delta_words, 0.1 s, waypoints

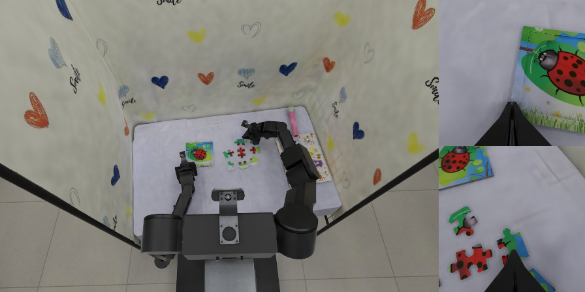R 108 1215 732, -66 73 18, 26 1 96, 0. L -198 1253 589, -15 69 71, 98 0 21, 3. Camera 1271, -2 87 49, 100 2 0

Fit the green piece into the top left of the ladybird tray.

R left 1 down 5 near 3 tipaway 0 L tipaway 0 close 1
